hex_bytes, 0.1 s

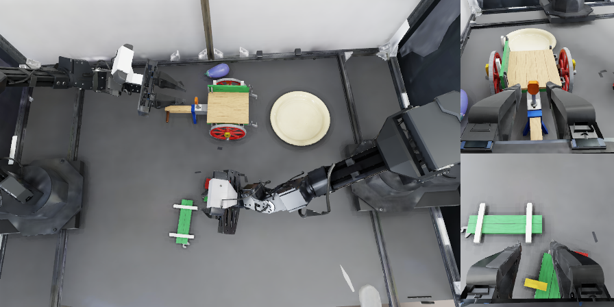R -70 745 109, -77 64 9, 9 -3 100, 32. L -133 673 380, 97 21 -8, -8 0 -100, 29. Camera 810, -1 95 31, 100 1 0

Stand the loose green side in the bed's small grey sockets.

7E17EB82980080080077F800800800800800800858
